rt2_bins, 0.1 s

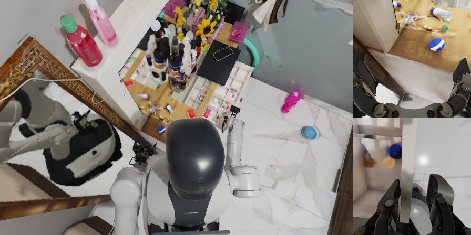R 403 -365 85, 32 -13 -94, -40 -92 -1, 42. L 253 239 224, 96 -15 -25, -15 -99 0, 121. Camera 29 34 1449, 30 0 -95, -3 -100 -1

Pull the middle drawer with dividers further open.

0 125 123 128 127 128 127 167 128 128 128 128 128 128 0
